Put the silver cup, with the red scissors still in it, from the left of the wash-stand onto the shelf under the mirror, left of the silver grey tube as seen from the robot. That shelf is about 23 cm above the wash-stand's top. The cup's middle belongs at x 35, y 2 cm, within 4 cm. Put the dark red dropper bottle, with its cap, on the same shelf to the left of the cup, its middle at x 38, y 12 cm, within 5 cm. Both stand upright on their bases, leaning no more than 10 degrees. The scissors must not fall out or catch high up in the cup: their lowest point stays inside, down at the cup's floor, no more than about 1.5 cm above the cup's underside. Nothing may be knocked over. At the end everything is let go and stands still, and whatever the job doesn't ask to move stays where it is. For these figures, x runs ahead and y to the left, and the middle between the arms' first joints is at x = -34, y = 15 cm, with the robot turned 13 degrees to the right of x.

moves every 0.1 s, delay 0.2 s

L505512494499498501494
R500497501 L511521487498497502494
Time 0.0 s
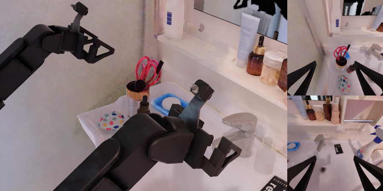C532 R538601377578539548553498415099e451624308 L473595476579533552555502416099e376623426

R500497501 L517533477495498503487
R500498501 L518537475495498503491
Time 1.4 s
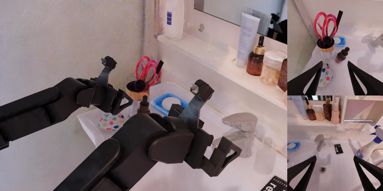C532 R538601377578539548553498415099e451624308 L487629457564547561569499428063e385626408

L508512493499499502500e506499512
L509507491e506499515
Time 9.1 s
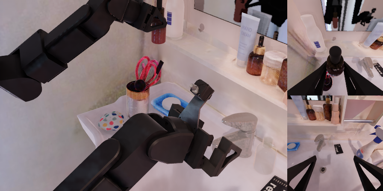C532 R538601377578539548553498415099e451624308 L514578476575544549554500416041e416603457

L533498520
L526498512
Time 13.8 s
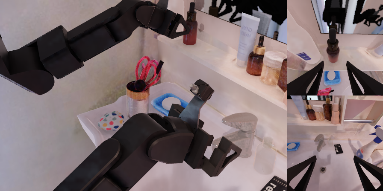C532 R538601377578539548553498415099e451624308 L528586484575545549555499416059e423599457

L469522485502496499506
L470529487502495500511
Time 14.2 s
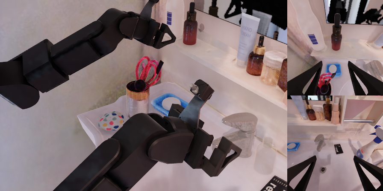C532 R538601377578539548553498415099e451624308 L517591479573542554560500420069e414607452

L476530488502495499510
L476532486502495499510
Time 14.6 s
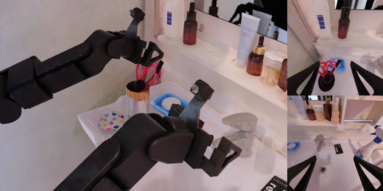C532 R538601377578539548553498415099e451624308 L506602477568538563567501426082e405614445

L481533486499494498508
L480533490501493498505
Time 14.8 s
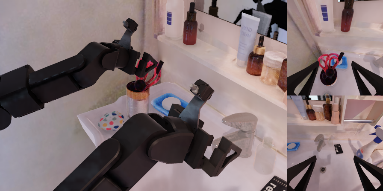C532 R538601377578539548553498415099e451624308 L502608474566536566570503428087e400617441

L481537492501493499506
L484543492500494501506
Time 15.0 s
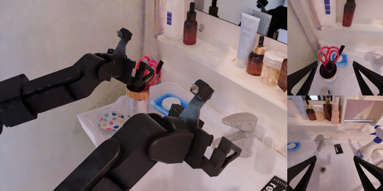C532 R538601377578539548553498415099e451624308 L498612472565533569573501431092e397620435

L486542493499494501500
L490531495499496501500
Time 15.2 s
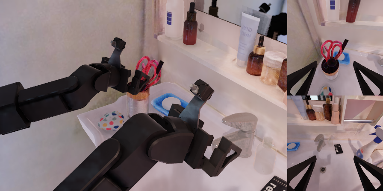C532 R538601377578539548553498415099e451624308 L495618471562530572576501435095e394622431

L493527496498496501500
L495523498499496500500
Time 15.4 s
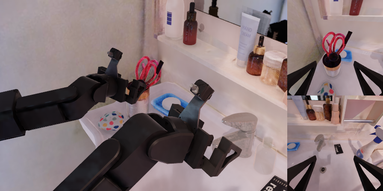C532 R538601377578539548553498415099e451624308 L493624470560529575578501437097e392623427

L495525497499497501500
L495524496499497502500e498501496
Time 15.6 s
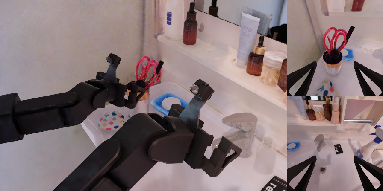C532 R538601377578539548553498415099e451624308 L492626470558527576579500439097e391624425

L494521498498497502500e499500499
L499515496
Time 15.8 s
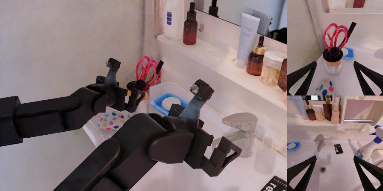C532 R538601377578539548553498415099e451624308 L491630470556527578581500441097e391624424

L498513498500500501500
L497514498500499501500
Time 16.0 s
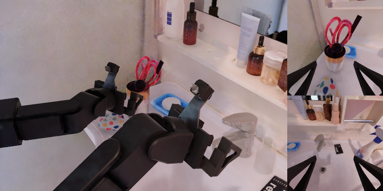C532 R538601377578539548553498415099e451624308 L490632470555528579582500443097e391624423

L496516498
L496516496499498502500
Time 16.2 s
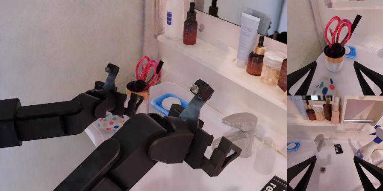C532 R538601377578539548553498415099e451624308 L490633470555527579582500443097e391624423

L497512496
L498510496e500500501
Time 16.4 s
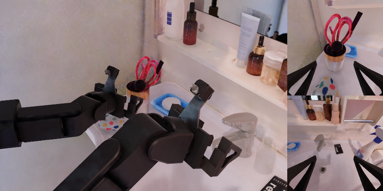C532 R538601377578539548553498415099e451624308 L490635470555526579582500443097e391624423

L498507497e499500503
L501505498
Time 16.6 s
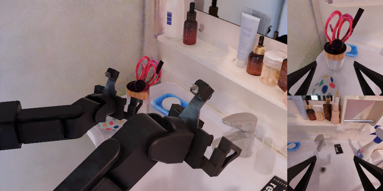C532 R538601377578539548553498415099e451624308 L489636470553527580583500445097e391624422

L500503501
L499504501
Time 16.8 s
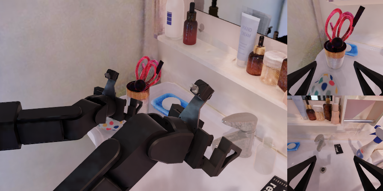C532 R538601377578539548553498415099e451624308 L489637469553528580583499445097e391624422

L498503501
L499502501
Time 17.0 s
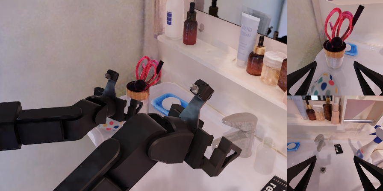C532 R538601377578539548553498415099e451624308 L489637468553528580583500445097e391624422

hold
hold
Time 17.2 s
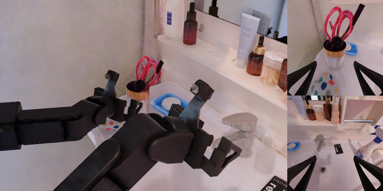C532 R538601377578539548553498415099e451624308 L489637468553528580583500445097e391624422

hold
hold
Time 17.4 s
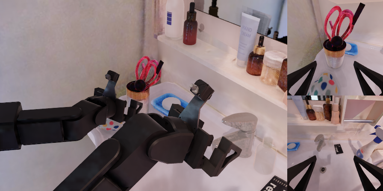C532 R538601377578539548553498415099e451624308 L489638468553528580583500445097e391624422

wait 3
L504503507
L508506514
L511508521
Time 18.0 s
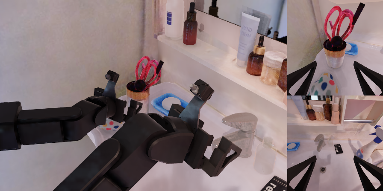C532 R538601377578539548553498415099e451624308 L489638468553528580583500444097e391624423

L513503525
L508501518
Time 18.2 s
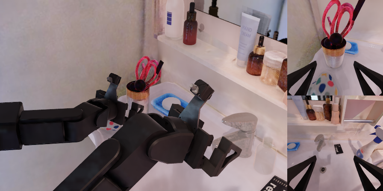C532 R538601377578539548553498415099e451624308 L491641470554529579582501443097e393624424

L506504514
L506505513
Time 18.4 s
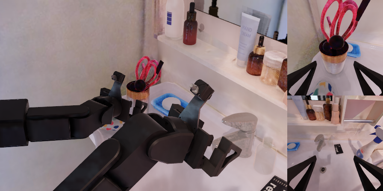C532 R538601377578539548553498415099e451624308 L493641474554528579583501444097e395623426

L507503515e508496513
L506499513e507496512
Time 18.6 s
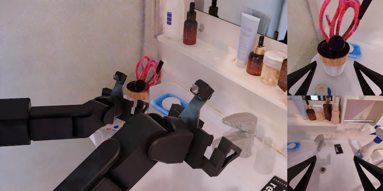C532 R538601377578539548553498415099e451624308 L494642475554529579583501444097e396623427

L506498511
L506501506
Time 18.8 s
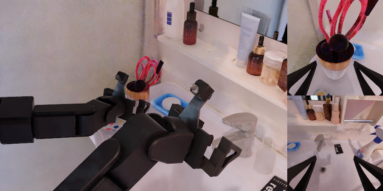C532 R538601377578539548553498415099e451624308 L495643478553529580583501445097e398622429

L506502507
L506500507
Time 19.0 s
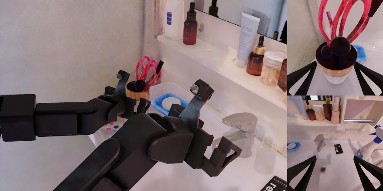C532 R538601377578539548553498415099e451624308 L496643480553528580583501444097e398621430

L506499508
L504498506499500499488
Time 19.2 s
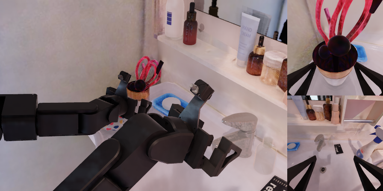C532 R538601377578539548553498415099e451624308 L497644480553529580583502444097e399621431

L502498504499500499488
L501497503500499499493
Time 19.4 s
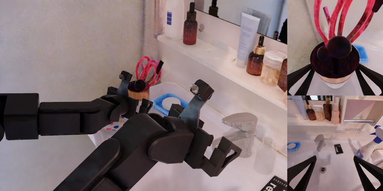C532 R538601377578539548553498415099e451624308 L498645481554529579583502444095e400621431

L500497503
L501497503
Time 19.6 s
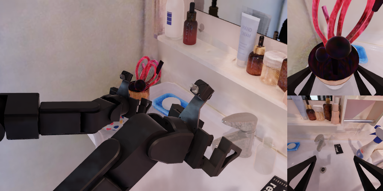C532 R538601377578539548553498415099e451624308 L498645481554529579582501443085e400621431

L501497502
L501497502499499499460
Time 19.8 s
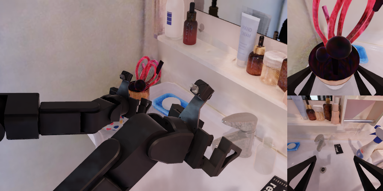C532 R538601377578539548553498415099e451624308 L498645482554529579582502443085e400621431

L502498501500500499460
L502498500500500499460
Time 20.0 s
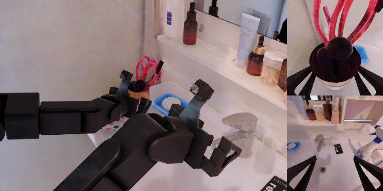C532 R538601377578539548553498415099e451624308 L498644482554529579583501444079e400621432

L501499499499500499460
L501499499499500499460
